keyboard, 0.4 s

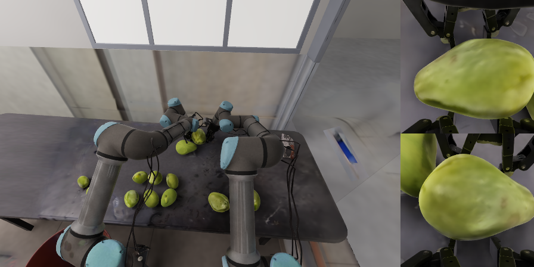R 56 931 864, -35 94 0, 1 0 100, 50. L -48 932 879, 35 94 -7, -18 -1 -98, 50. Camera 949, 1 71 70, 100 -1 0

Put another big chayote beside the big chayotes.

R> d1 r18 L> a3 r19 s1 x1
